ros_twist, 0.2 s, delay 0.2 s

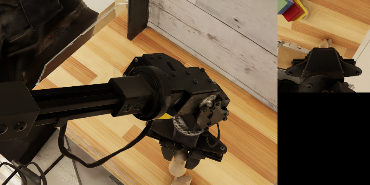R 227 -80 94, -1 2 -100, 31 -95 -2, 19. Camera 15 -179 637, 40 32 -86, 63 -78 0

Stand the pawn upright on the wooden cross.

twist: {linear: {x: 0.008, y: 0.009, z: 0.021}, angular: {x: 0.01, y: 0.01, z: 0.00}}
gripper: {position: 0.005}
